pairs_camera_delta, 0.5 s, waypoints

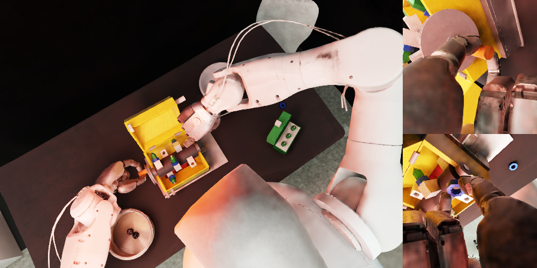R -16 4 882, -11 20 97, 91 -37 18, 18, tips -50 -80 195, -48 -107 196, -28 -77 96, -8 -81 89, 10 -88 81. L -196 130 945, 64 10 76, -57 -61 55, 15, tips -49 81 192, -48 104 192, -29 79 95, -10 81 92, 9 87 81. Camera 1038, 0 -27 -96

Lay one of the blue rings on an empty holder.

R: position x=-11 y=+85 z=+14 rotation rx=+1.4 ry=-3.9 rz=-17.0 grip=-18 | L: position x=+0 y=+0 z=+0 rotation rx=+0.0 ry=-0.1 rz=+0.0 grip=-15 thumb thumb_x=+0 thumb_y=+0 thumb_z=+0 index index_x=+0 index_y=+0 index_z=+0
